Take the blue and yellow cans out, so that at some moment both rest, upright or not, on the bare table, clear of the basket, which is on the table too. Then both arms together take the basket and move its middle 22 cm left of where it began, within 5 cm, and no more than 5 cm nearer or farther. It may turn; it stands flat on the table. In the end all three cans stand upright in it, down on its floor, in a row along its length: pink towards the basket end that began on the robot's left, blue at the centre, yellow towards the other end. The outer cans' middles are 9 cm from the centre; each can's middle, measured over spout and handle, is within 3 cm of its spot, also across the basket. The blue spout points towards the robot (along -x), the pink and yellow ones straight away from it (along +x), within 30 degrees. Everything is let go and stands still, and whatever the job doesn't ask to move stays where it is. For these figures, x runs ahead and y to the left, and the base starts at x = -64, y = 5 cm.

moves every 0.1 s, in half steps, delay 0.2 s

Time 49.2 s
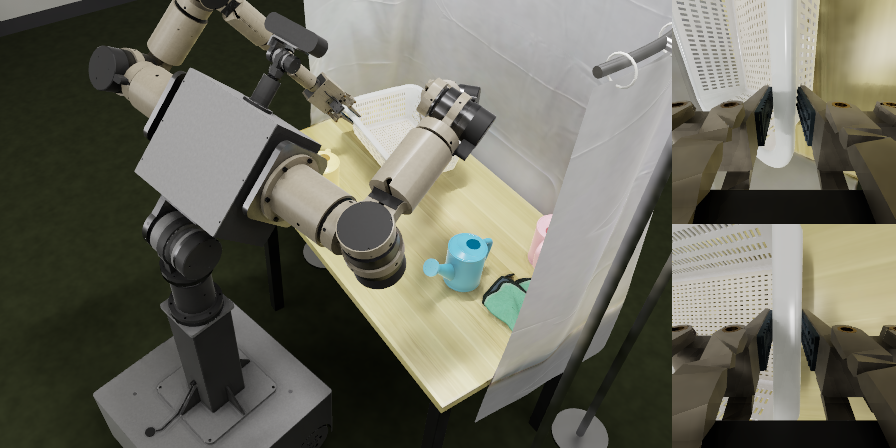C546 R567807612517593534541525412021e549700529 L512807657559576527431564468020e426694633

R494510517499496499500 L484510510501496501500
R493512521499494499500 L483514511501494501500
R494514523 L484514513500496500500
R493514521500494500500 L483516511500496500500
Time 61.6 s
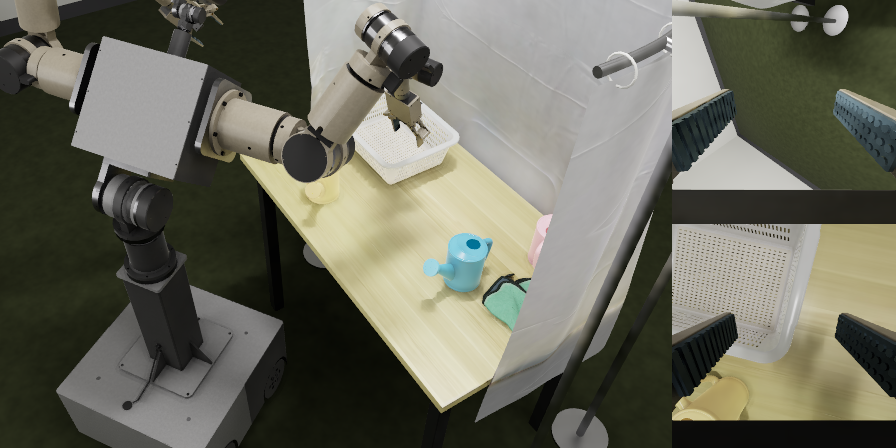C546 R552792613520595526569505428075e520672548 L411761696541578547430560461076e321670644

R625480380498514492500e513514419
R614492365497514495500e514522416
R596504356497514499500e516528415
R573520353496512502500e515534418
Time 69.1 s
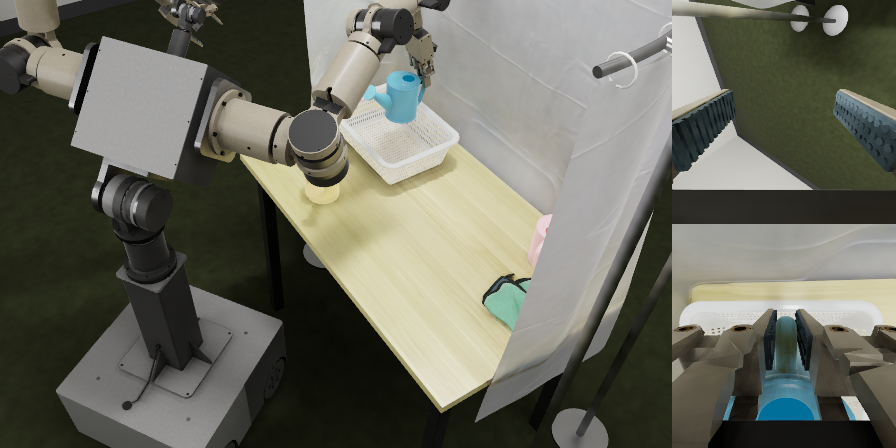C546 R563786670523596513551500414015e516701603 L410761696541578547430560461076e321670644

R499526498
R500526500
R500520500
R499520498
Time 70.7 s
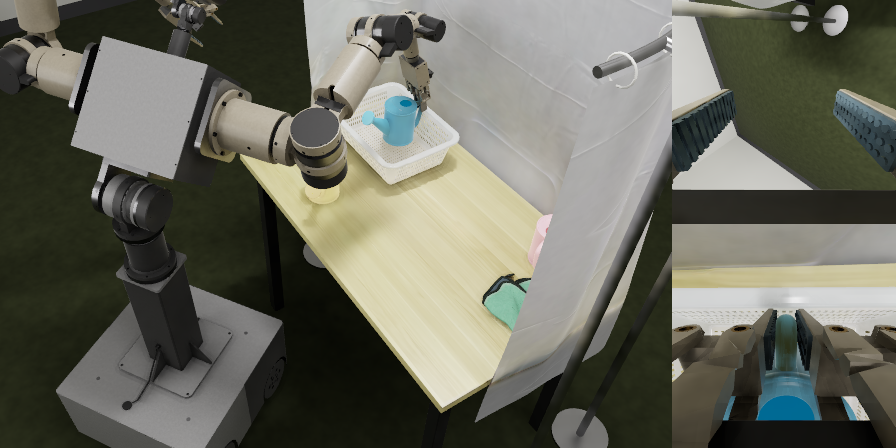C546 R563809671523596513550500414015e516709607 L410761696541578547430560461076e321670644

R499528498
R499514498
R500508500
R500512500
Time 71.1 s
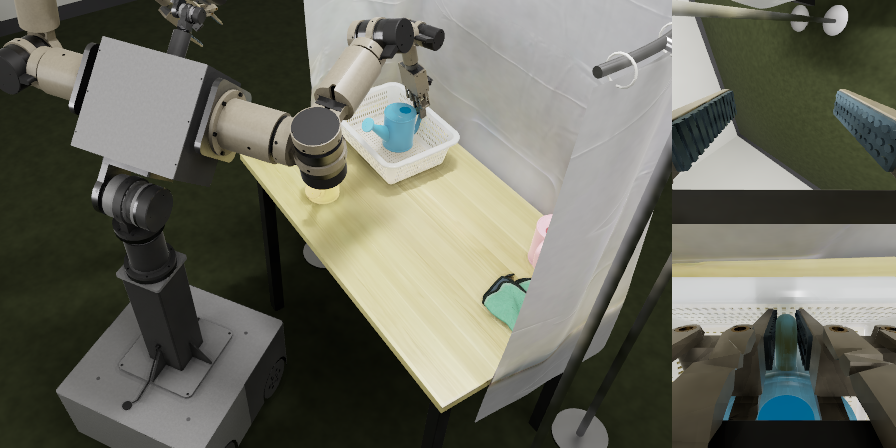C546 R563814671523596513550500414015e517711608 L410761696541578547430560461076e321670644

R500510500
R500504500
R500502500502498499527
R500500500502498499527
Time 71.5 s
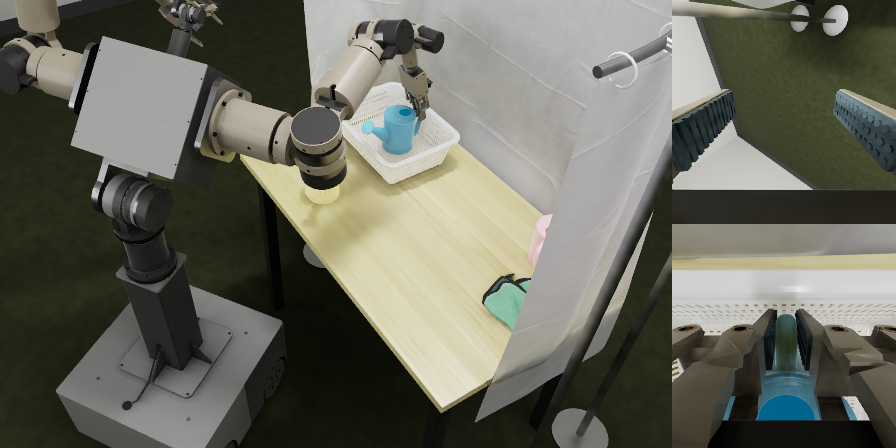C546 R563816671523596513551500414015e517712609 L410761696541578547430560461076e321670644

R499498498500500500522
R500500500500500500505
hold
hold
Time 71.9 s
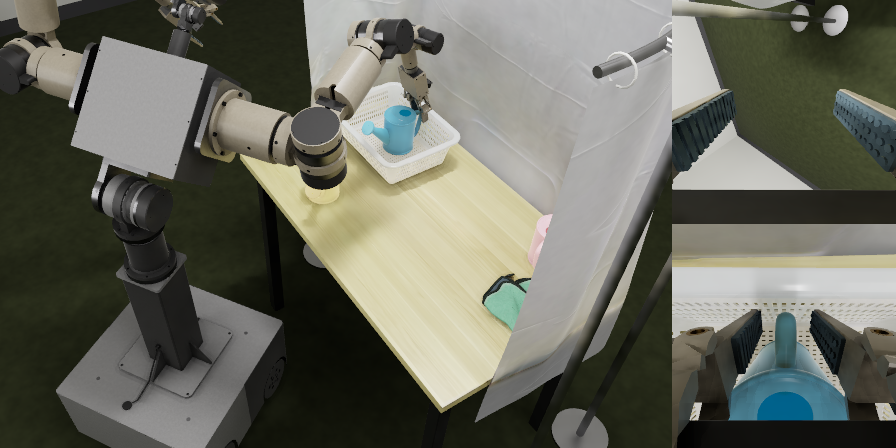C546 R563816671523596514551500414041e517711609 L410761696541578547430560461076e321670644

hold
R500488500
R500476500
R500446500500500500535
R500422500500500500535
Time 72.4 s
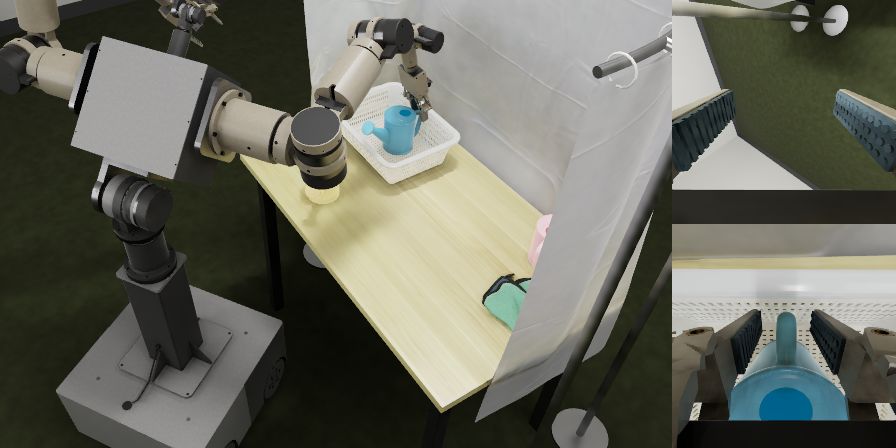C546 R563814671523596514551500414041e516709608 L410761696541578547430560461076e321670644

R503416501502500499523
R503416501502502499506
R517424466500486500500
R534430431500468500500
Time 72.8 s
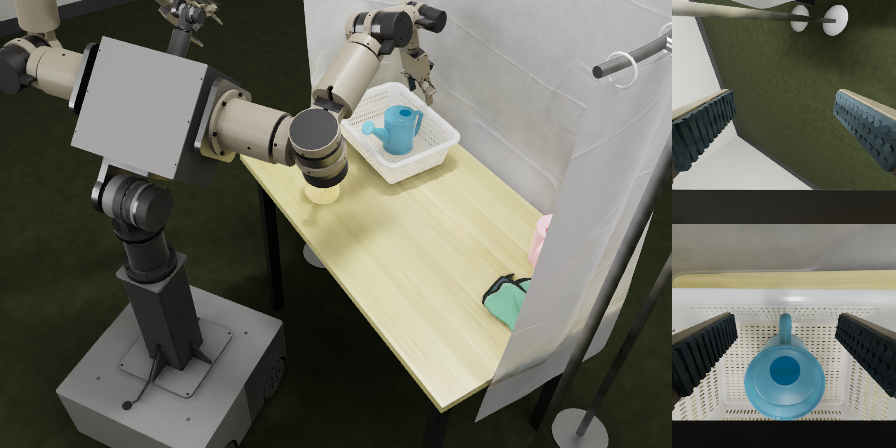C546 R563798671523596514551500414075e516703604 L410761696541578547430560461076e321670644

R535430424502466499500
R533432425502466499500
R533430425500466500500
R535430424500466500500
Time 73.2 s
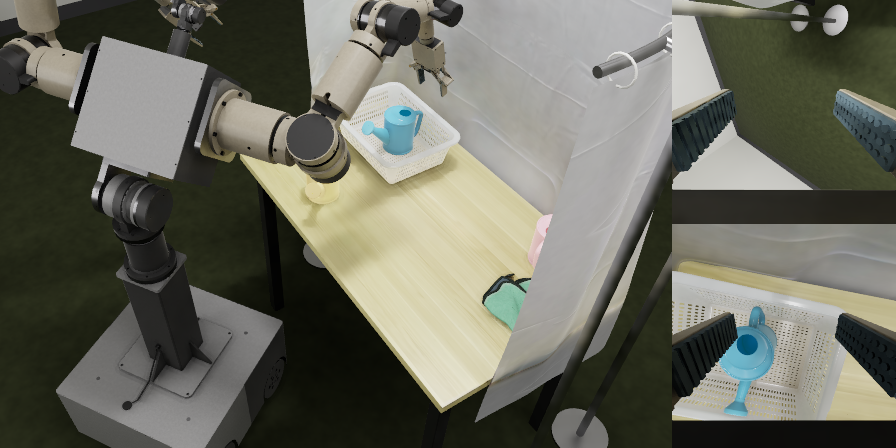C546 R569783657520596519570500429075e519689591 L410761696541578547430560461076e321670644

R520462458503482501500
R504492494
hold
hold
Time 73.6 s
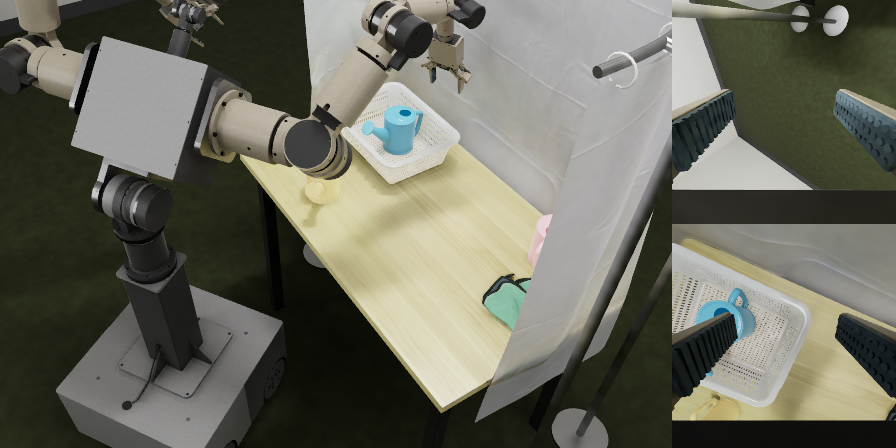C546 R575772644516596522582500442075e524682576 L411761695542578547430560462076e322670644

hold
R502500499500502500500e501502502
R510502493501510502500e503502501
R519504484503518505500e510504498
R528504476503526507500e514506493
R538506469503536507500e518506491
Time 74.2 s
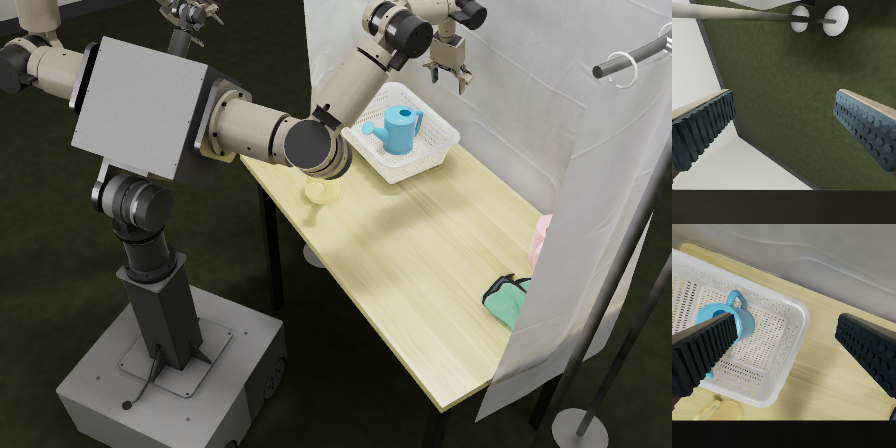C546 R577772643516596522578502438075e524682576 L411761695542578547430560462076e322670644

R546508461504542509500e521508488
R550512452506548513500e524510484
R555514443506554513500e526510481
R560514434506558513500e527510478
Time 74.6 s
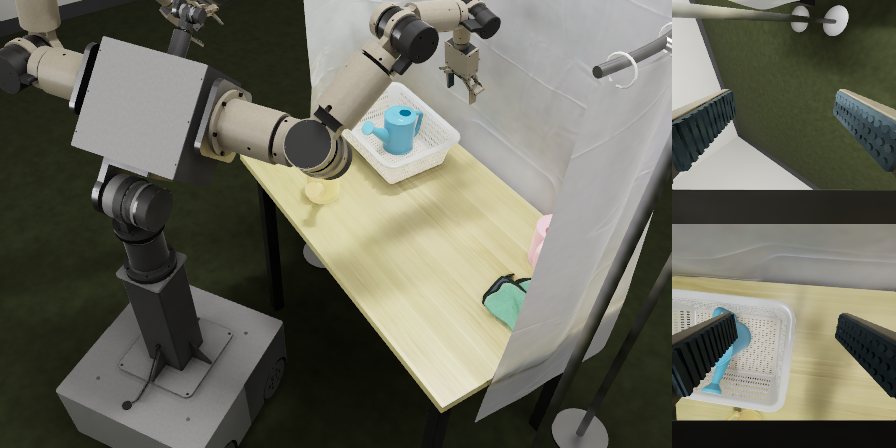C546 R585774635515597521556509417075e529684574 L411761695542578547430560462076e322670644

R560516430509564514500e529512477
R561520423509568515500e530514475
R560522416508570516500e534518473
R559524410507572514500e532518469
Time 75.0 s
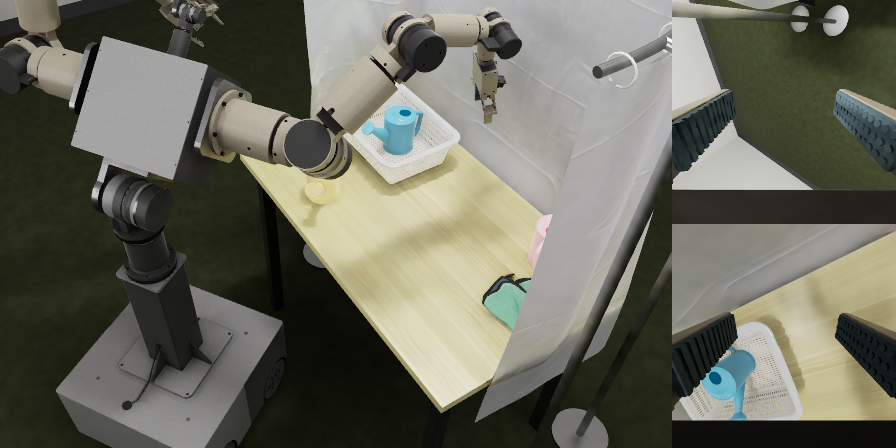C546 R599777620514597520509519402075e535687569 L411761695542578547430560462076e322670644

R556526407509574515500e531518468
R551526403509576515500e531520468
R547528398507576514500e530522466
R542530396507574514500e529524464
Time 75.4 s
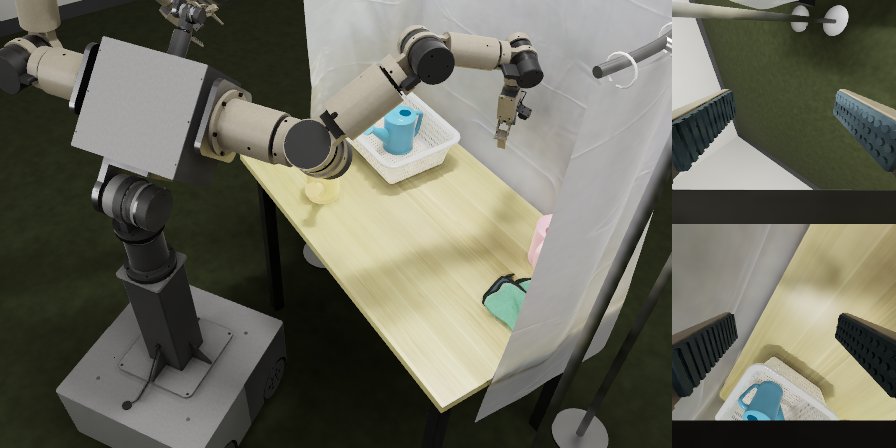C546 R611783600513597519451523416075e542691562 L411761695541578547430560462076e321670644

R537532396507574514500e529526464
R531532397507574514500e527526463
R526532400506570513500e525526464
R522532401506568513500e523526465
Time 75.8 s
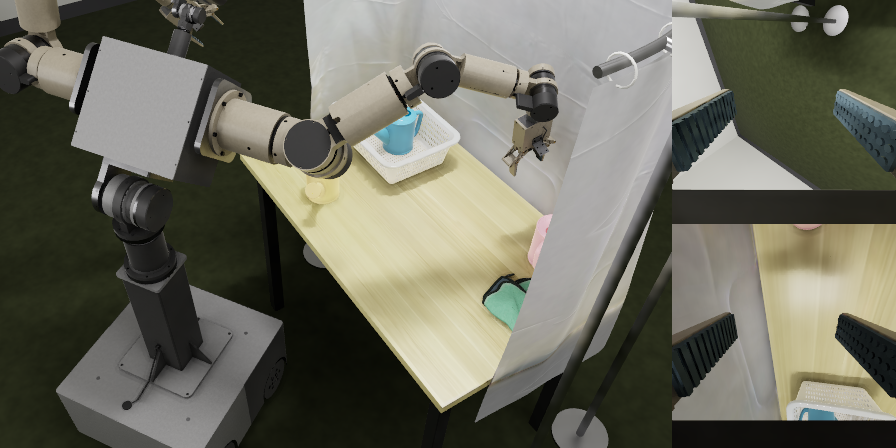C546 R620790577513598517410518461075e549696554 L411761695541578547430560462076e321670644

R515530405503564512500e521526466
R510528409502560510500e516524468
R507526417504556509500e514524469
R504526423502552510500e515524471
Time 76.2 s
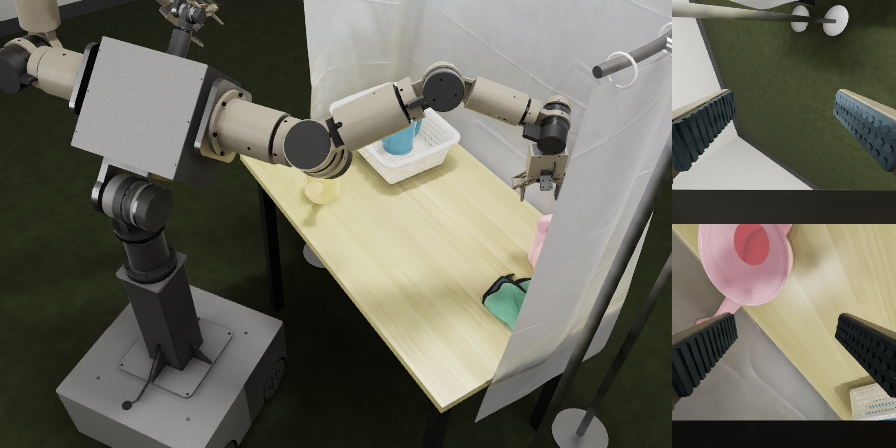C546 R625797553512598514402509518075e554702546 L411761695541578547430560462076e321670644

R501524431502546508500e512522474
R501520440503540505500e508516479
R498516450503532505500e507514481
R496514460500526504500e506512484
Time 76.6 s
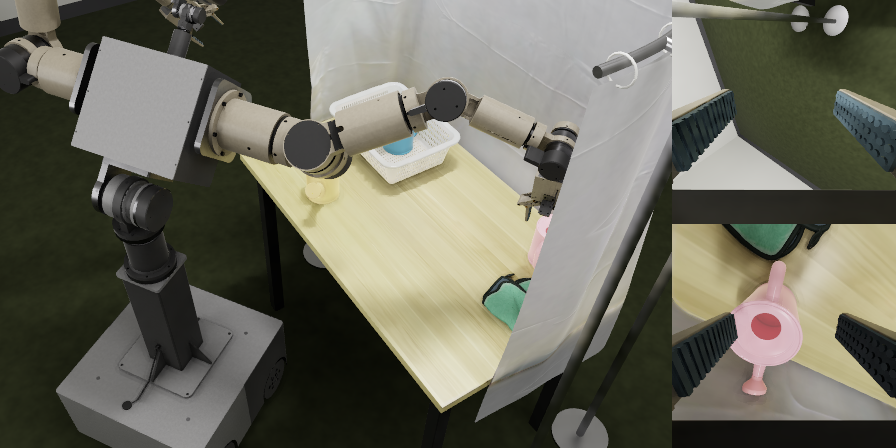C546 R625802540510599512413503550075e556706541 L411761695541578547430560462076e321670644

R498510472499518503500e502506490
R499506485501510502500e502506495
R499502494e501502497
hold
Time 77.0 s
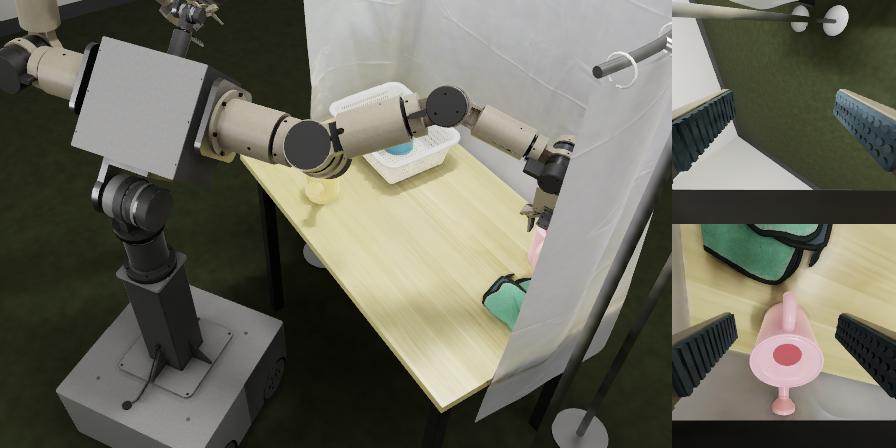C546 R625804532510599511423500564075e557708538 L411761695541578547430560462076e322670644

hold
hold
hold
R498510505500502500466
R496520511500504500466
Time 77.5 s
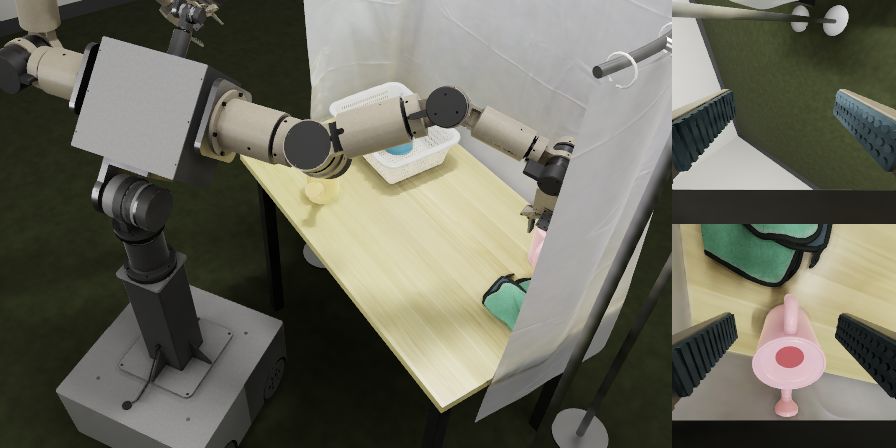C546 R625804532510599511424500565075e557709537 L411761695541578547430560462076e322670644

R495522513500504500476
R497524508500502500494
R499526503
R498528501
